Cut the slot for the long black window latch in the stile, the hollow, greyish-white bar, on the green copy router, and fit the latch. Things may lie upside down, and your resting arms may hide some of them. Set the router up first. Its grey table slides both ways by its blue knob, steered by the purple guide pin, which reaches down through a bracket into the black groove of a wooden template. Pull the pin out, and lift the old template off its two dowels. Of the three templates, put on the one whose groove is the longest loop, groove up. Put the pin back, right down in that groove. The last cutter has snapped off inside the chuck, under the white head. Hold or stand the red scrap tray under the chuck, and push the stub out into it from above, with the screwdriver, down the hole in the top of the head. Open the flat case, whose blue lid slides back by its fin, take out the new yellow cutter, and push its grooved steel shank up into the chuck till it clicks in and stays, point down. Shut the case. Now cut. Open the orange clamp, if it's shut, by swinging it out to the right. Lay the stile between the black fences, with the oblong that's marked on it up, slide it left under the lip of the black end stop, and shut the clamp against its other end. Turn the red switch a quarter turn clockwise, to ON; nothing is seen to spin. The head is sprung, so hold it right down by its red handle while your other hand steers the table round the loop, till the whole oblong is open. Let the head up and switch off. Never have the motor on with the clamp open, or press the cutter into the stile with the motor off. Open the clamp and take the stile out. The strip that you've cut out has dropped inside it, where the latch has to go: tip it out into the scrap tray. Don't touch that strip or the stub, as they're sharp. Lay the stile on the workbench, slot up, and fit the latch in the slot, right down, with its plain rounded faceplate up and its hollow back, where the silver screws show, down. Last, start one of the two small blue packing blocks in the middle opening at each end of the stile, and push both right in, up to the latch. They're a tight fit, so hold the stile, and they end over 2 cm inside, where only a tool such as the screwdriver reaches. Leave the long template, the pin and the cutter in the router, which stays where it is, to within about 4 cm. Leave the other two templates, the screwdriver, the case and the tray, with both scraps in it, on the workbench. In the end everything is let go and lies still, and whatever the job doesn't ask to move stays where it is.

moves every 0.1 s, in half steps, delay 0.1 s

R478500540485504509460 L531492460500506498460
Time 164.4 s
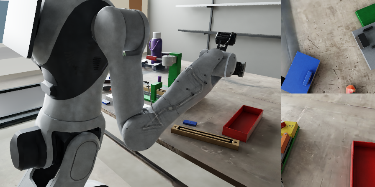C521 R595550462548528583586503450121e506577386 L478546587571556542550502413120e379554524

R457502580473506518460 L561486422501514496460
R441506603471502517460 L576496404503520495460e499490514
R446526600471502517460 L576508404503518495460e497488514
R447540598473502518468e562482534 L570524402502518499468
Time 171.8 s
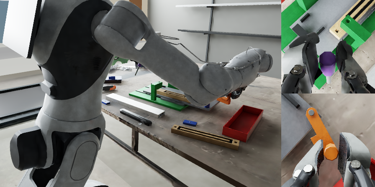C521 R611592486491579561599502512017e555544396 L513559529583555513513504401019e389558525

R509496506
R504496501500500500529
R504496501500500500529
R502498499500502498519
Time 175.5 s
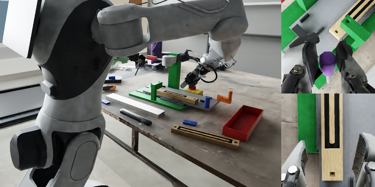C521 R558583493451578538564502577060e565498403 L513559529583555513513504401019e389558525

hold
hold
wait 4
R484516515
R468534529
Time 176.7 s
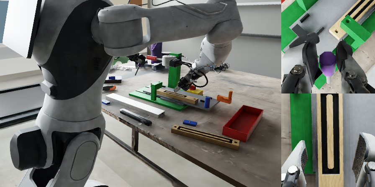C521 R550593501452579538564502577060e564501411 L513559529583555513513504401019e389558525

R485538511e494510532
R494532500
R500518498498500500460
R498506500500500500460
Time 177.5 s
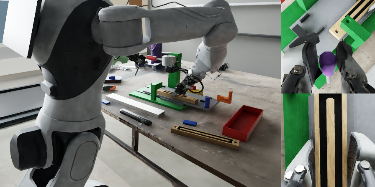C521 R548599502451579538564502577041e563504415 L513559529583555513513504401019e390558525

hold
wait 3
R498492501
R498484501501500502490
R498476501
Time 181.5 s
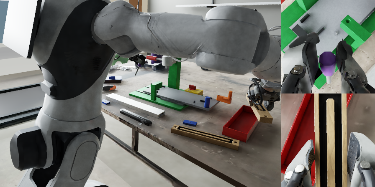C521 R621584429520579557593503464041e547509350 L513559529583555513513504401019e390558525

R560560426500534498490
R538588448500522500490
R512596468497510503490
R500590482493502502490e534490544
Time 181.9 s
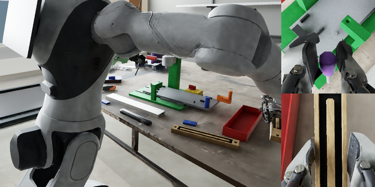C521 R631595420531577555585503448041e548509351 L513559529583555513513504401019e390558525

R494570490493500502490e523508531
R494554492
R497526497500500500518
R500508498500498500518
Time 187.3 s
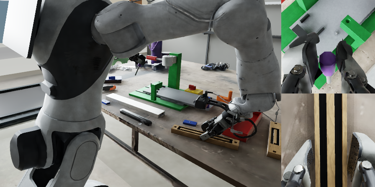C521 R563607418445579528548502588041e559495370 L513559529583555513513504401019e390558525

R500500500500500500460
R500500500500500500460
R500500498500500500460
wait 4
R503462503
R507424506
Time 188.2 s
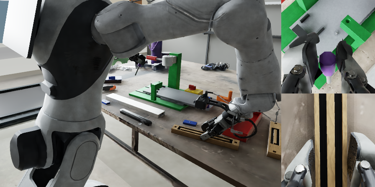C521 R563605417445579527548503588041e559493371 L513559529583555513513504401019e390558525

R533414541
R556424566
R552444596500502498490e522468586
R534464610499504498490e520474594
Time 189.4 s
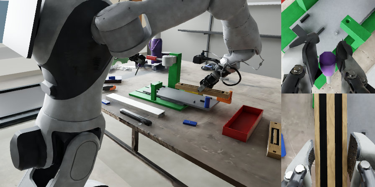C521 R572581476449579534558502581041e560483409 L513559529583555513513504401019e390558525

R456502611500506498490e472496588
R444516599497506497490
R438542573494504499490
R441558555497502497490
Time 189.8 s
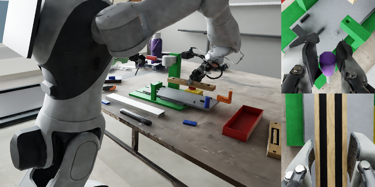C521 R562583501453580537564501577041e555484426 L513559529583555513513504401019e390558525

R460570529
R474572514496498499490
R491544504
R493514502
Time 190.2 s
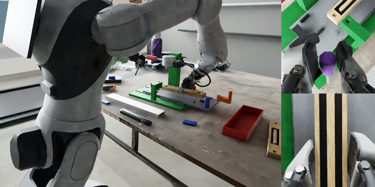C521 R556595505454582535564502577041e554489433 L513559529583555513513504401019e390558525

R499498504
hold
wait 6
R492500492
R484500482
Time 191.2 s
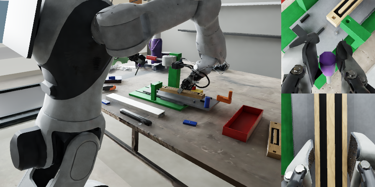C521 R556595505454582536564502577041e553490433 L513559529583555513513504401019e390558525

R482502475
R484500475501500502490
R487498478503500505490
R488498481504500507490
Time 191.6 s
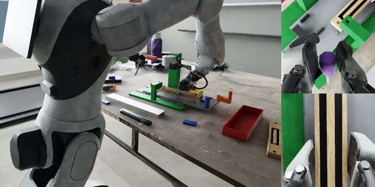C521 R553595501454581537564502577041e554487431 L513559529583555513513504401019e390558525

R485500494
R482502506
R480502516
R480502516
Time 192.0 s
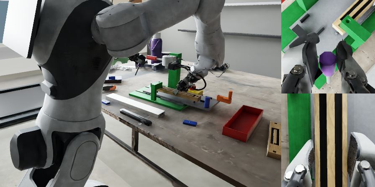C521 R549595502452579538564502577041e554486430 L513559529583555513513504401019e390558525

R486502507
R492502500
hold
R498508500
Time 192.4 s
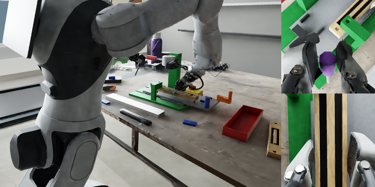C521 R548595503452579538564502577041e554486431 L513559529583555513513504401019e390558525

R498512500
R499516498
R500516498
R498518500
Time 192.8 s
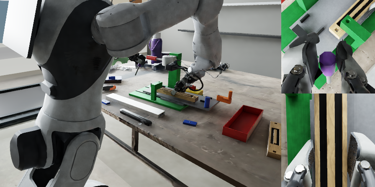C521 R548597503451579538564502577041e554488432 L513559529583555513513504401019e390558525

R499518498
R500514498
R500506498
hold
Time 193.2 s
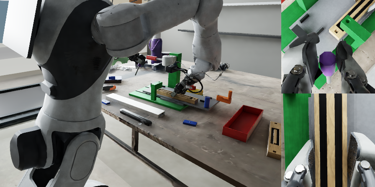C521 R548599503451579538564502577041e554489432 L513559529583555513513504401019e390558525

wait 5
R496502493
R495502488
R492502484
R494502484
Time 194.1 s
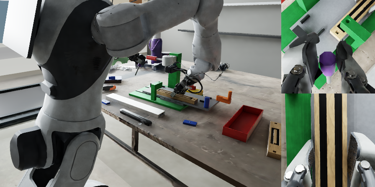C521 R547599502452579538564501577041e554489431 L513559529583555513513504401019e390558525

R500502485
R507502487
R506502491
R503502495
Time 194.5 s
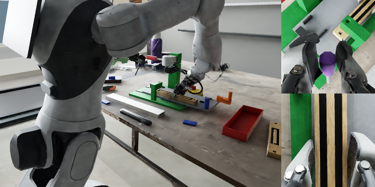C521 R547599500451579538564502577041e555488430 L513559529583555513513504401019e390558525

R501502496
R501502496
R501502496500500500516
R501502496500500500516
R501502496498500500513
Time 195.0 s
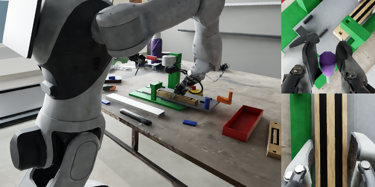C521 R547599500451579538563501577053e555488430 L513559529583555513513504401019e390558525

hold
hold
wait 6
R513460489 L543498484500500482500
R524420477500504500500 L586496468503500462500
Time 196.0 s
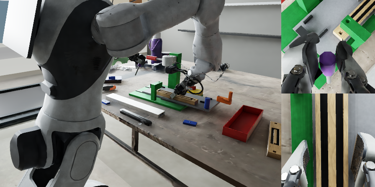C521 R547598499451579537563503577055e555486429 L515558529584552513513504401019e390559524

R543412469502518499500 L601506451502502457500
R546428458500530500500 L601510451502504457500
R551450443498540500475 L573520463500504469500
R555462437498548500475e499454407 L543532476498502483500
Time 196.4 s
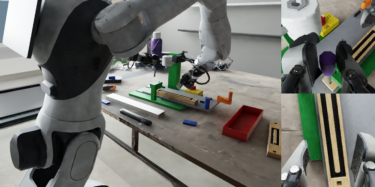C521 R556582490460579546577503563046e554473416 L536557520597520513513503401019e397566516

R557476430496554499485e500464401 L519522490500500494500
R557482430498556500500 L505512495
R555488427498554501500
R555494427498554501500
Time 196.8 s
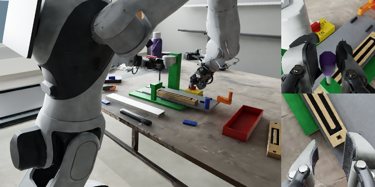C521 R567579479478581555595503532031e553467401 L538559519598518513513502401019e398568513

R557496428498556500500
R555498427498556500500e486490433
R555502427496554501500e487496435
R555504429498554501500
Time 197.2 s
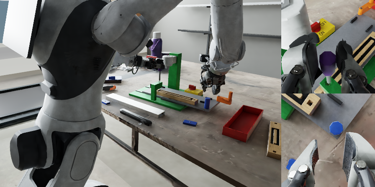C521 R580579464502582557600503491031e550463388 L538559519597518514513502401019e398568513

R557508430498554500500
R555516429498556501500
R555530429498556501500
R553542427496554501500
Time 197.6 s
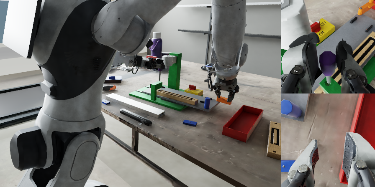C521 R593582450525583549587503451031e548463381 L538559519598518513513502401019e398568513

R527530457498530501500
R507510489500506500500
hold
hold
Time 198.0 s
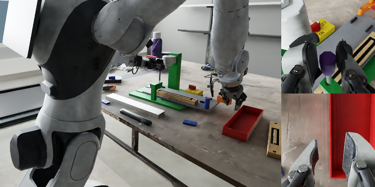C521 R598586443533584543577502436031e550466379 L538559519598518513513502401019e398568513

hold
L500504500502498500509
L501510502
L501512502
L500512502
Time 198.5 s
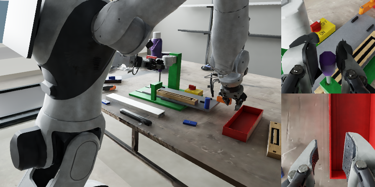C521 R598586443533584543577502436031e550466379 L538561520597518514514503401019e398568512

L498512500
L498514500
L498516501
L498518500
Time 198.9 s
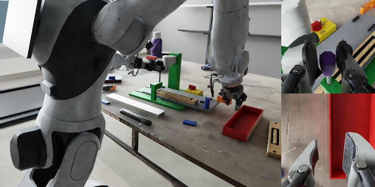C521 R598586443533584543577502436031e550466379 L538563520597517515514503401020e397568512

L498516500
L498514500
L498512500
L500506500
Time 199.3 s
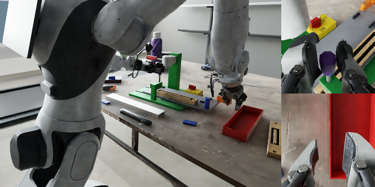C521 R598586443533584543577502436031e550466379 L538565520597517515514503401020e397568512

hold
hold
hold
L500516500
L500528500
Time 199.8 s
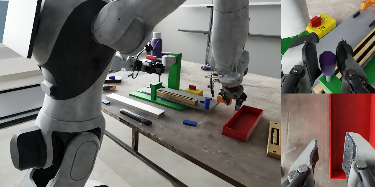C521 R598586443533584543577502436031e550466379 L538566520597517515514503401020e397568512

L498524500
L498520500
L498520500
L498520500
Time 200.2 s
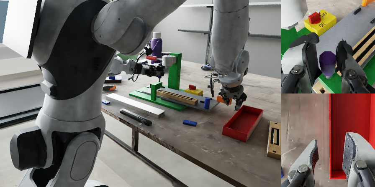C521 R598586443533584543577502436031e550466379 L538570520597517515514503401020e396568511

L500516500
L500512500
L500510500
L500512500
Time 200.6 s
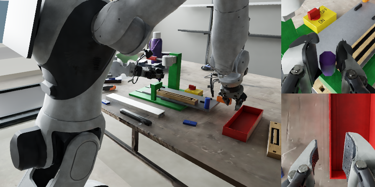C521 R598586443533584543577502436031e550466379 L538573520597518514514503401020e396568511

L498512500
L498510500
L500506500500500500521
L500504500500500500521
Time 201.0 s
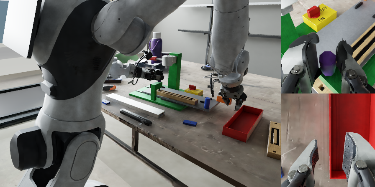C521 R598586443533584543577502436031e550466379 L538575520597518514514503401027e395568510

L500500500500500500513
hold
hold
hold
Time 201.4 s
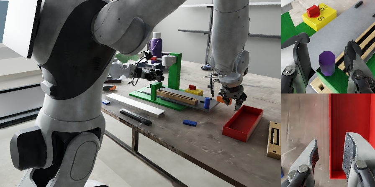C521 R598586443533584543577502436031e550467380 L538575520597518514514503401039e394568510

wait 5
R511522515 L461480499
R521542530 L423460495500500502500
R525554533 L412460513495496519516
R527556533 L419464527491494535516
R517546521 L438464532495496530509
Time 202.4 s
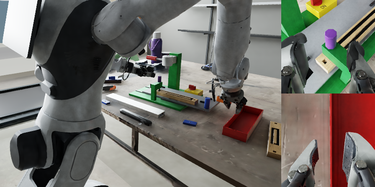C521 R604595450534584543577502436031e556474384 L522569521593533515516501401053e385563514

R508534510 L455470530496496524500
R506528508 L461476532496496524500
R506528508 L462474530496496524500
R503528503 L444476542493494535500
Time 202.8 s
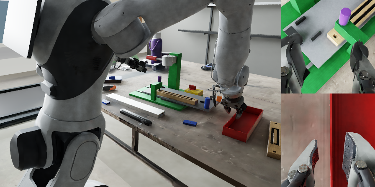C521 R605600452533584543577502436031e559479388 L513567526586549515517500401054e384559520

R500526500 L428476550490492547500
R500516500500502500469 L425482562494492550500
R500506500500502500469e501508494 L427494560492492549500e514422590
R500500500500500500483 L442508549494492540500e491406584
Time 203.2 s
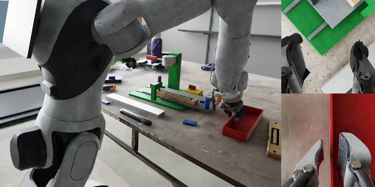C521 R605604453534584543577502436003e561482389 L495567535558581511522497402054e388550533

L454516544499494529500
L457524532498496526500
L457526531495496528500e489424543
L459530531495496528500e493430535
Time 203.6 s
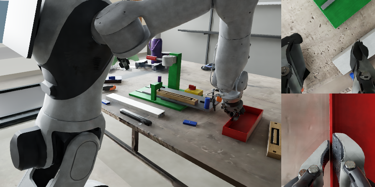C521 R605604453534584543577502436003e561483389 L485572541540591509524499403054e386536545

L463534534498494526500
L462538530496494526500
L460538527496496526500
L446556536493494535500
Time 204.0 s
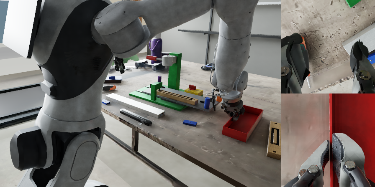C521 R605604453534584543577502436003e561483389 L478579546524597507527501404054e387527549

L431576545491494545500
L425582551492492549500
L425580551492492549500
L458544535497496528500
